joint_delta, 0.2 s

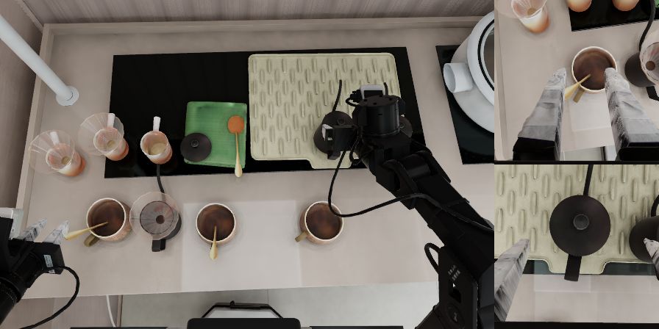R joints 18 106 -88 24 -12 11, 456 -224 156, 65 3 -76, 4 -100 0, 101. L joints 4 58 -52 30 -8 5, 240 323 222, 74 -7 -67, -9 -100 0, 33. Camera 154 -1 853, 30 -1 -95, 0 -100 1

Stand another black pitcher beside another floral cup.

R505516483505498504500 L500500499500500500501
